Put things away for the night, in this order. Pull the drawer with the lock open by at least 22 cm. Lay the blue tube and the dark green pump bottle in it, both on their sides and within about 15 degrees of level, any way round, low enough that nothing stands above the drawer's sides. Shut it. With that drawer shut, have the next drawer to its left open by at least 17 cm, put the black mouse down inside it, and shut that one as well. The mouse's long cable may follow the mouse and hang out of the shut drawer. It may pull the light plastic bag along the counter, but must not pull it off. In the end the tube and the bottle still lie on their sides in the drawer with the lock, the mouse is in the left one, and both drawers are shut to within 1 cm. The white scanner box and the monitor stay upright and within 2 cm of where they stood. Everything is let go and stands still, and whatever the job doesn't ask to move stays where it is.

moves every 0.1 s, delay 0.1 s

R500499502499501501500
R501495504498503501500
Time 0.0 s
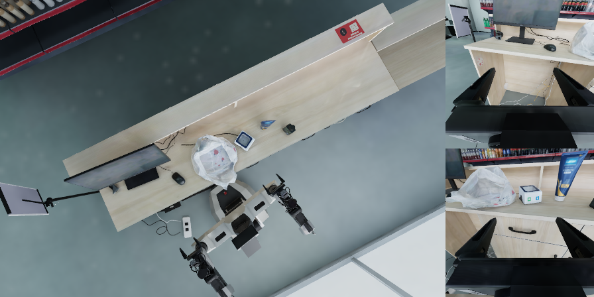C585 R584867232438496578578502562106 L448869131440494580580493559106

R502492510494506503500
R503490515491509504500
R504488521489512505500
R506488526487514506500
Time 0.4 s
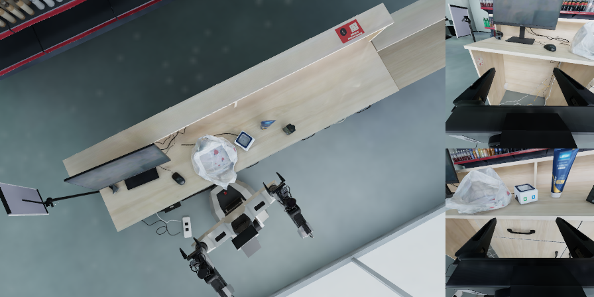C585 R585864236446501584584513553106 L448869131440494580580493559106

R509490530486515507500
R510492531487515508500
R510495531487513508500
R512496532487513508500
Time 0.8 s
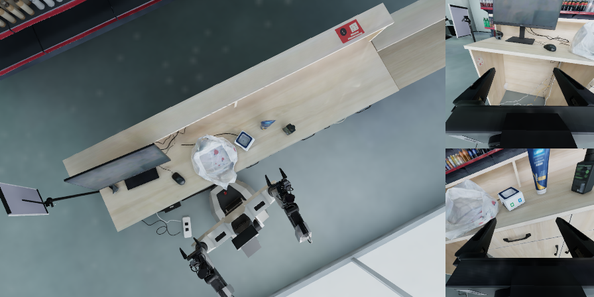C585 R588860247462510592589531533106 L448869131440494580580493559106

R521497535488516509500
R530499538488520510500
R529502536489517511500
R528504533490515511500
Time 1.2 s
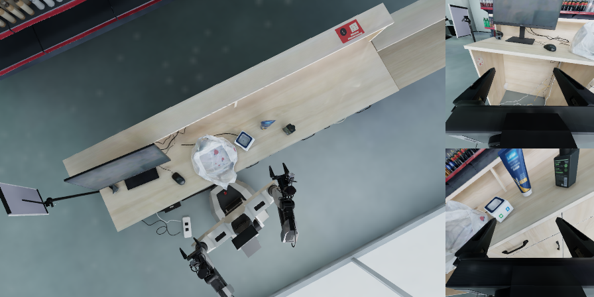C585 R596859259478519596588547511106 L448869131440494580580493559106

R521504522493511507500
R519505521495508507500
R522504525495508509500
R524507524494509508500
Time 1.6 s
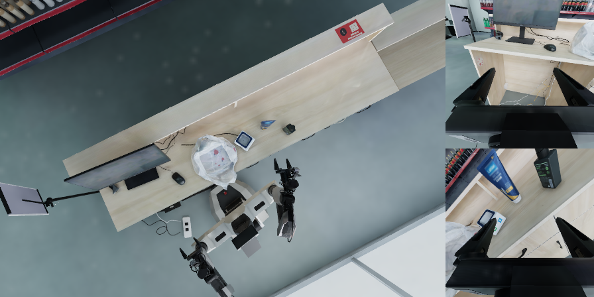C585 R604860267488524596582557496106 L448869131440494580580493559106

R525510525495508508487
R526510526496506509487
R529513527495507509493
R531517526495507509489
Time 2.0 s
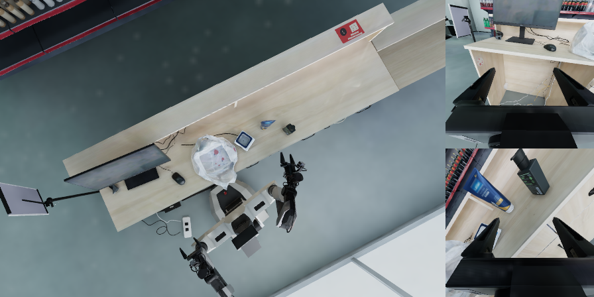C585 R614863276494528596574566486094 L448869131440494580580493559106

R531517524496506509489
R532520523496506510493
R522514515497504506500
R522516512497504506489
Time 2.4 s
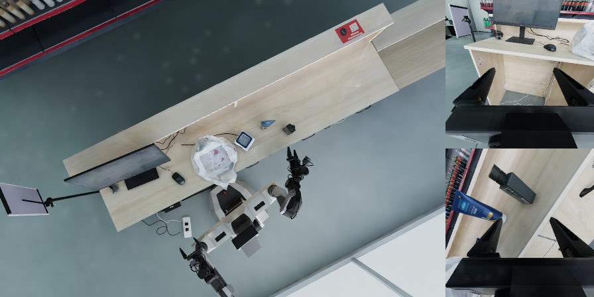C585 R624869283497531595565573479084 L448869131440494580580493559106

R526517512499505508489
R533522515498506509493
R523518510497504506500
R523520507498504507489
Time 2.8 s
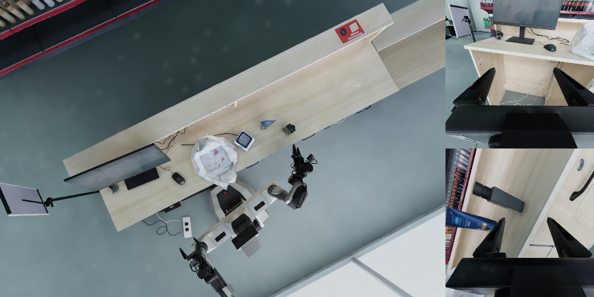C585 R633875287499533595556578474074 L448869131440494580580493559106

R526519506500504508489
R533527506498506509493
R523521504498504506500
R522520504499504506489
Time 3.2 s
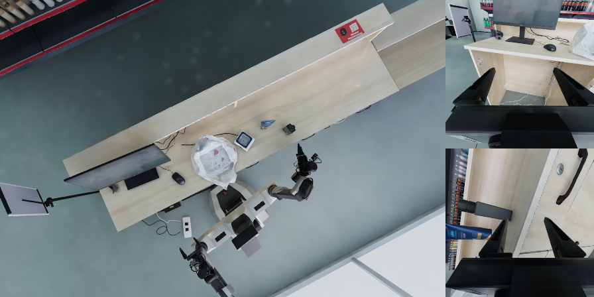C585 R642882289501533595547583471063 L448869131440494580580493559106

R525522504500505508489
R531529504499506509494
R520522503498504506500
R519522506499503507488
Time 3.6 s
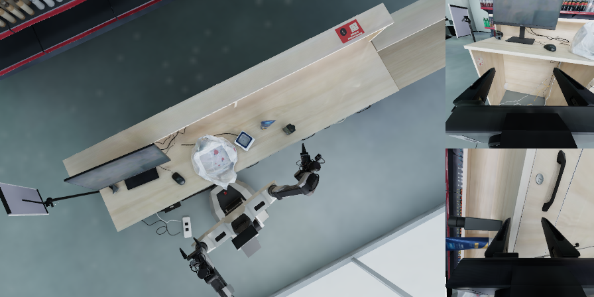C585 R651889289503533594537587468053 L448869131440494580580493559106

R522522510500504508488
R526528511499505509493
R517522507499503506500
R514517507499502504488
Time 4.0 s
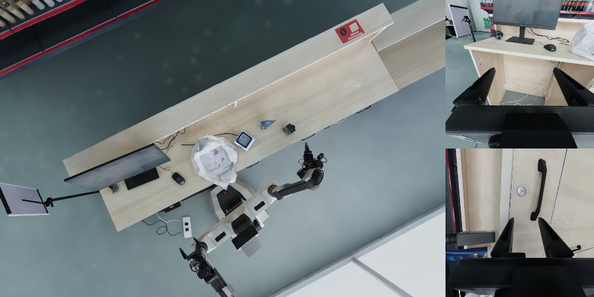C585 R658897293504533594527591467042 L448869131440494580580493559106

R512514509500502504488
R512513510500503504493
R510513508499502504500
R508509507500501503500
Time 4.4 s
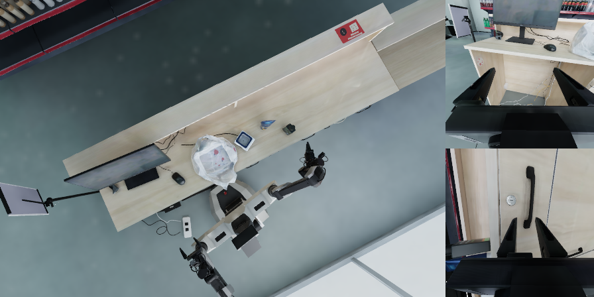C585 R662901296505533594521592466031 L448869131440494580580493559106

R507506505
R504505503500501501500
R504504503500501501500
R504504504500501502500
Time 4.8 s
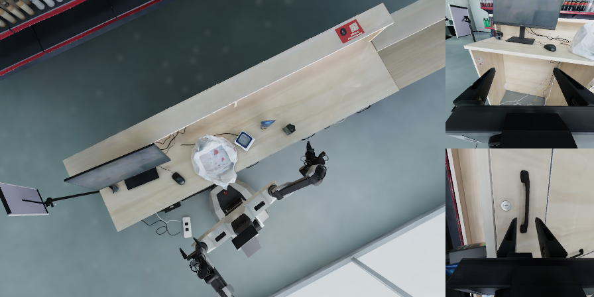C585 R664903297505534594518592466031 L448869131440494580580493559106

R506505505
R505505505500501501500
R504503503
R502502502
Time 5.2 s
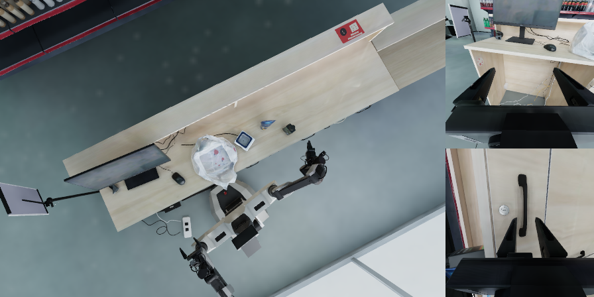C585 R665904298505534594516593466031 L448869131440494580580493559106

R501500502
hold
hold
hold
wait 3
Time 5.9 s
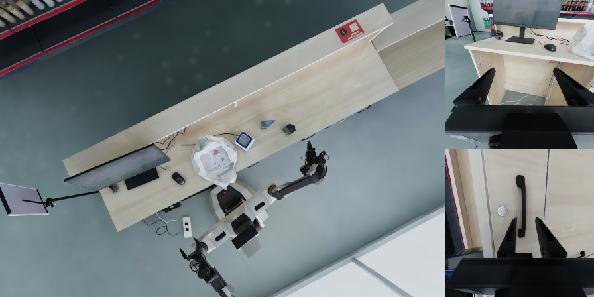C585 R666905298506534594516593466031 L448869131440494580580493559106

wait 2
R500501505
R500502511
R498505518500500500495
R497506522500499500495
R497506517
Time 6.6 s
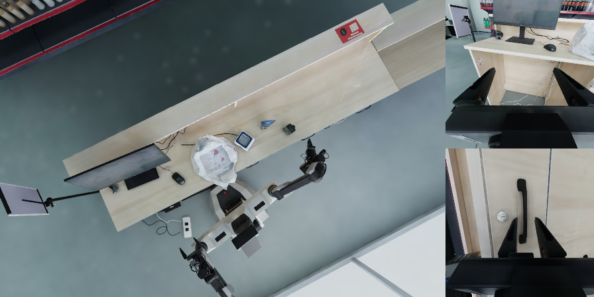C585 R666906304507534594516593466027 L448869131440494580580493559106

R498505511
R499504506
R499503504
R499502503500500501474
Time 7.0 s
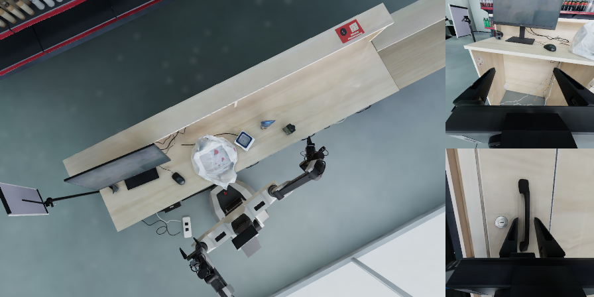C585 R666907307506533594517593466027 L448869131440494580580493559106

R499501502500500501474
R499501502500500500487
R499501501500500500493
R499501501500500500493
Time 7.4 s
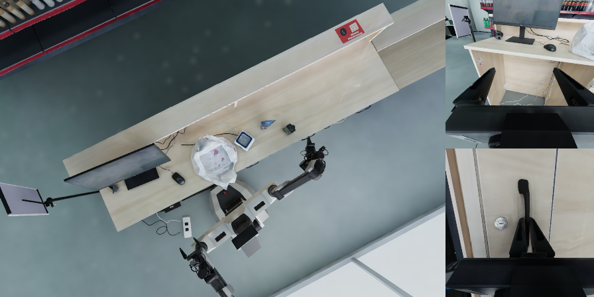C585 R666907307506533594516593466008 L448869131440494580580493559106

R498502501499500500493
R501502496
R503501492
R510501480
R517500468
R516500472
R516500471
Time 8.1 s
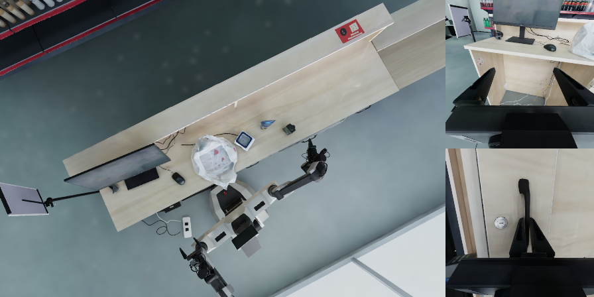C585 R670907300505533594517593467008 L448869131440494580580493559106

R517500469
R520500463
R522500460
R521500461
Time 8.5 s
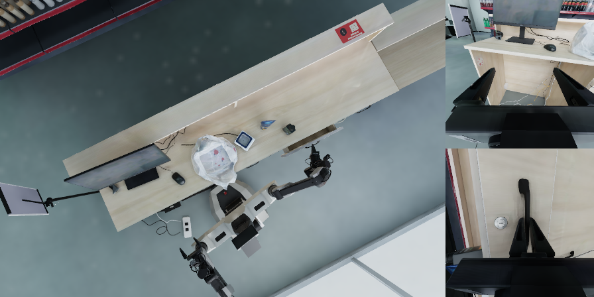C585 R675907289504533594517593467008 L448869131440494580580493559106

R520500462
R521500462
R521500461
R520500462
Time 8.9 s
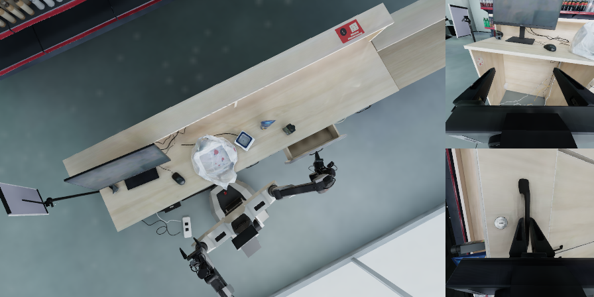C585 R681907276504533594517593467008 L448869131440494580580493559106

R520500462
R520500462
R519500465
R514500475
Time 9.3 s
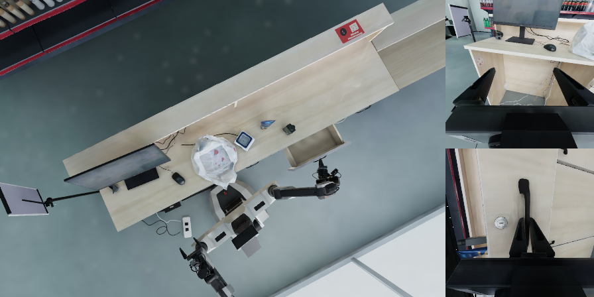C585 R688907263505533594517593467008 L448869131440494580580493559106

R512500479
R510500481
R509501481
R508501483
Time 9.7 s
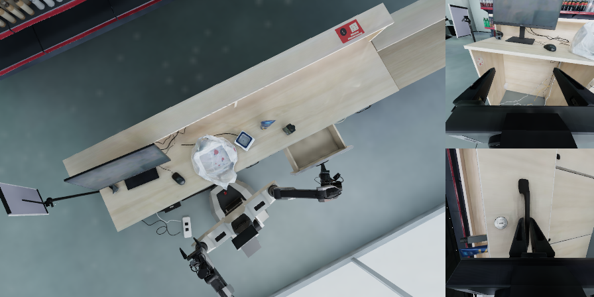C585 R691907257505533594517593467008 L448869131440494580580493559106

R506501485
R505501487
R505501488
R505501488
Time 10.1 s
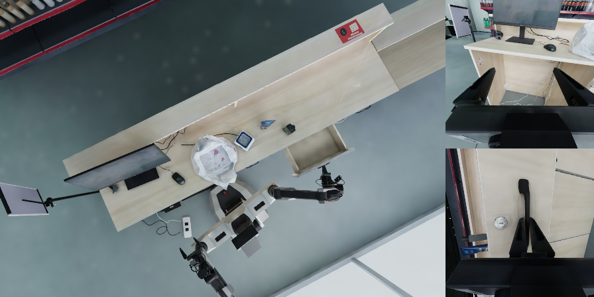C585 R692907254505533594517593467008 L448869131440494580580493559106

R505501488
R504501490
R503501492500501501521
R502500494500501501521
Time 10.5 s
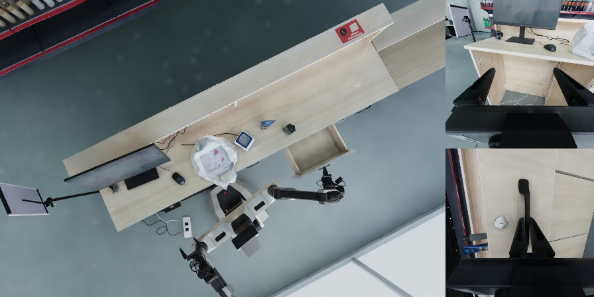C585 R693907252505533594516593467012 L448869131440494580580493559106

R501500496500501500516
hold
hold
hold
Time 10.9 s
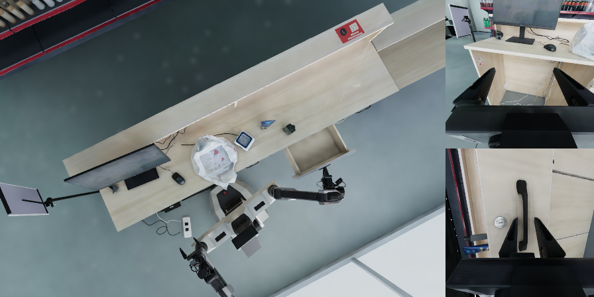C585 R694907251506533594515593466027 L448869131440494580580493559106

R499497496
R499494492
R498484486500498497505
R497473483500496494505
R495460485500494490500
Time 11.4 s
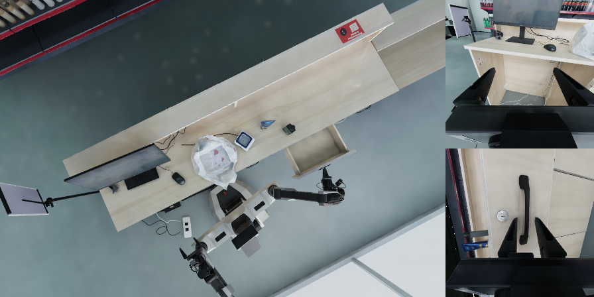C585 R692902247503534594520592467031 L448869131440494580580493559106

R492453489500492487500
R486451496501491485500
R482454501501492485500
R475464508501494487514
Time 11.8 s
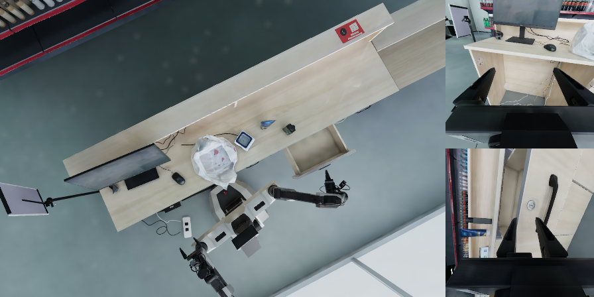C585 R686886244498533594541586471032 L448869131440494580580493559106

R471472512501495487514
R471480513501495489508
R470484514501496490515
R468487516502497490514
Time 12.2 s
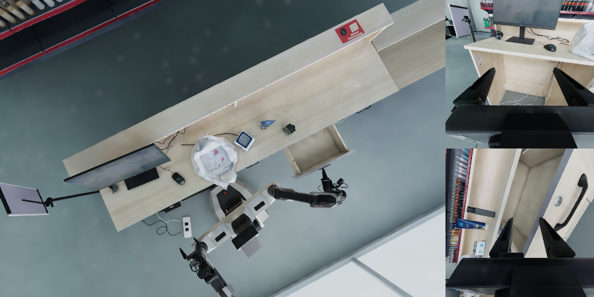C585 R677879249498533594554580474051 L448869131440494580580493559106

R464486519502497489508
R476489512501498492500
R475489512501497491514
R471490514502497491514
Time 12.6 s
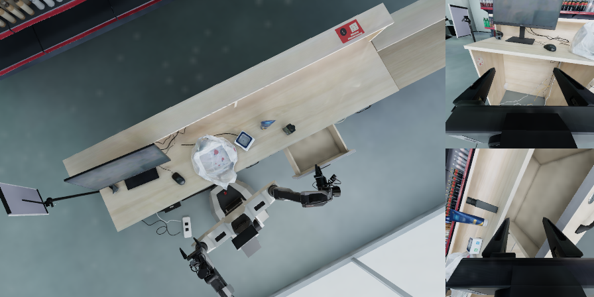C585 R668875254499531595563574476064 L448869131440494580580493559106

R463488517502496490509
R475490511501497492500
R475490511501497491514
R471492514502498491514
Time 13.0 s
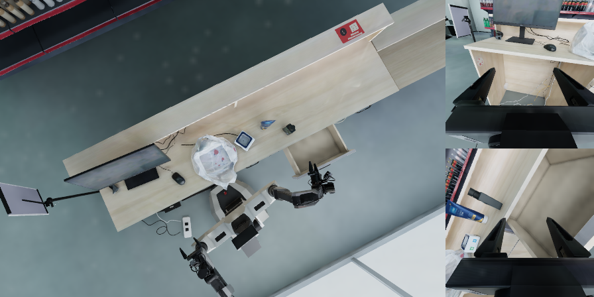C585 R658873259499530595570568479077 L448869131440494580580493559106

R462489517502496490508
R474491511502497492500
R475490512502497491514
R471492514502497491514
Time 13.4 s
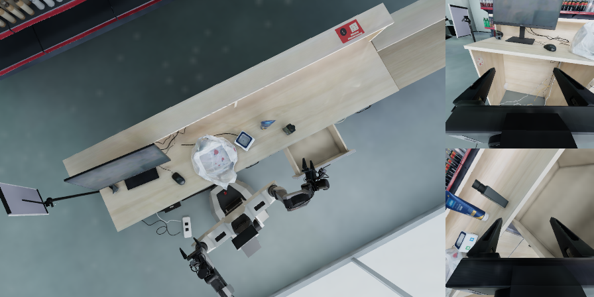C585 R648870265501529596577561481091 L448869131440494580580493559106

R461489517503495490509
R473492511502496493500
R473492512502496493508
R471494515502497492507
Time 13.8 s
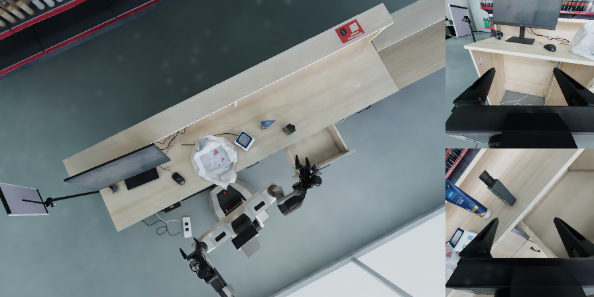C585 R638868270501528596583553483102 L448869131440494580580493559106

R461492518502494490500
R472494511502495494500
R471494512502495494500
R470496515502497492500
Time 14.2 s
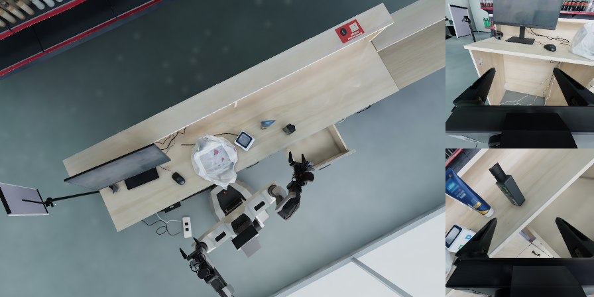C585 R629866276502527596588545486105 L448869131440494580580493559106

R460494519502494491500
R471496512502494495500
R470496512502494495500
R470498515501497493500
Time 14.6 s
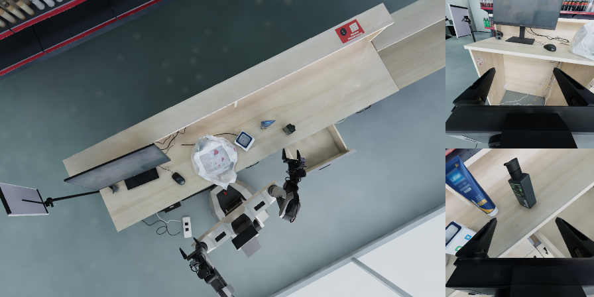C585 R619864281502524597593535490105 L448869131440494580580493559106

R460498519501494492500
R471500512500494495500
R472500513500495495500
R471497516501497492500
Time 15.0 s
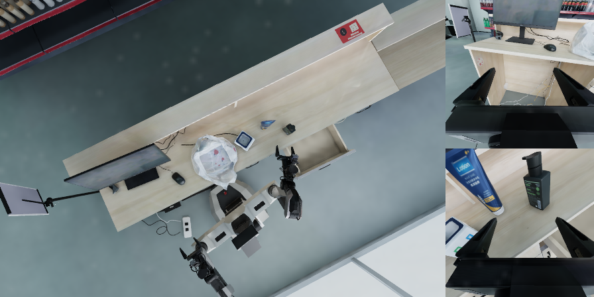C585 R609864286501524597596527492105 L448869131440494580580493559106

R461496520501494491500
R472500513500495494500
R473500513500496494500
R471499516501497492500
